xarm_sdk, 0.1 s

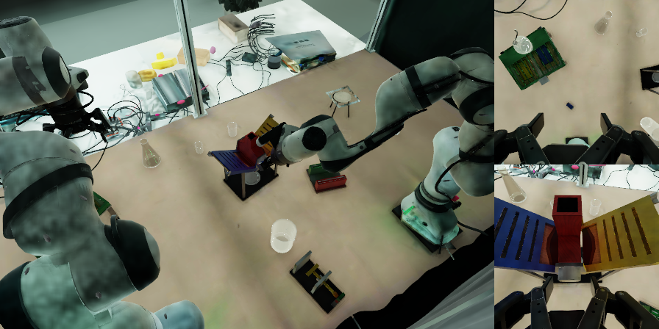R 402 -38 214, 55 7 -83, 17 -99 2, 61. L 514 494 498, -6 0 -100, -4 -100 0, 88. Camera -189 381 1154, 52 -29 -80, -49 -87 0
right.set_servo_cartesian([402.4, -37.7, 214.0, 178.5, -33.7, 10.4])
right.set_gripper_position(591)
left.set_servo_cartesian([514.1, 493.6, 497.8, 179.8, 3.4, -2.3])
left.set_gripper_position(850)

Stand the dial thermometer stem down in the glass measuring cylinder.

right.set_servo_cartesian([411.5, -31.8, 208.3, 179.9, -34.7, 10.2])
right.set_gripper_position(594)
